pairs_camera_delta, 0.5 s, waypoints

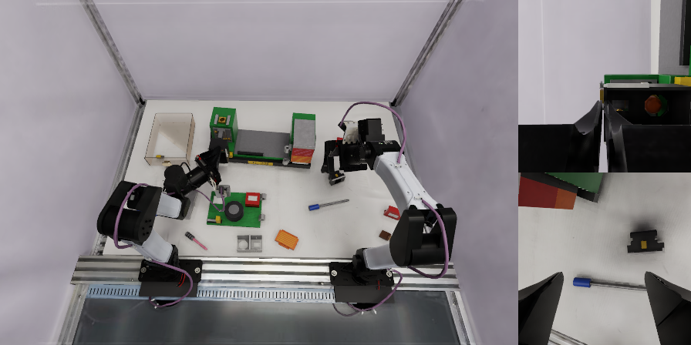R 259 -18 952, -32 0 95, 94 -9 32, 89. L -135 -70 954, 77 -55 31, 0 50 87, 4. Camera 956, -1 -50 -87

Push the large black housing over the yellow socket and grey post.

R: position x=+0 y=+0 z=+0 rotation rx=+0.1 ry=+0.0 rz=+0.0 | L: position x=+2 y=-6 z=+1 rotation rx=-0.1 ry=+0.1 rz=-0.3 grip=-4
